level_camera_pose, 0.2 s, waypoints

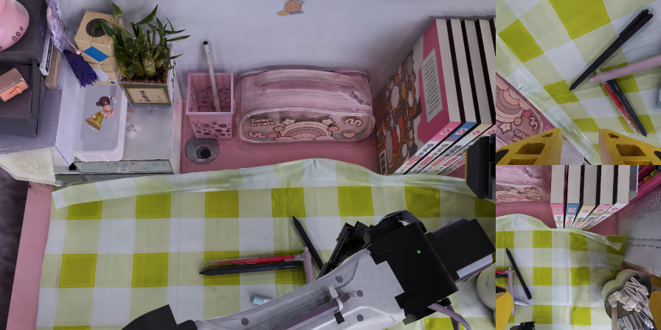R 297 508 218, -4 90 44, 100 3 3, 94. L 123 685 162, -13 91 39, -47 29 -84, 24. Camera 813, 0 92 39, 100 0 0
R574627305496590544600503503094 L531671291487591539453529416024

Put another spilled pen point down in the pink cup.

L532677286485593533432514428023
